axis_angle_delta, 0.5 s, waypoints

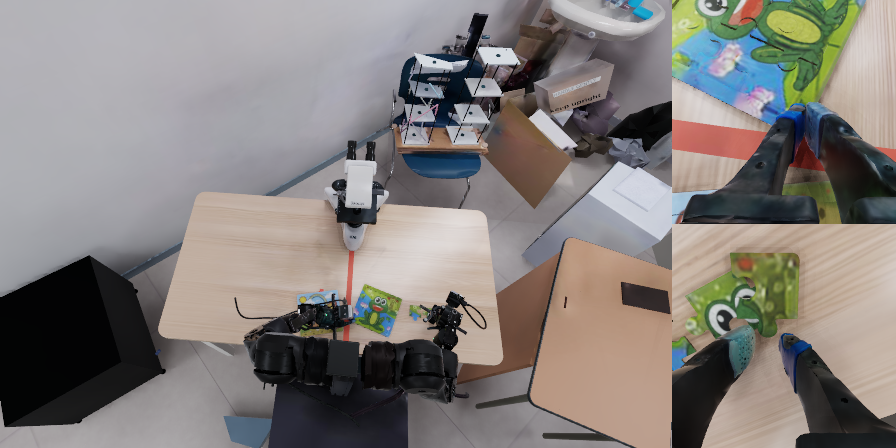R 213 -323 26, 19 -10 -98, -48 -88 0, 20. L 194 -23 15, 9 -79 -61, -99 -12 0, 0. Camera -101 25 1319, 46 3 -89, 7 -100 1

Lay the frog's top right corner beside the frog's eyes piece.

right position: 0.1 0.0 -1.2; rotation: -0.08 -0.80 0.60 0.3; gripper: 2.1
left position: -0.2 0.1 -0.2; rotation: 0.85 0.42 -0.32 0.9
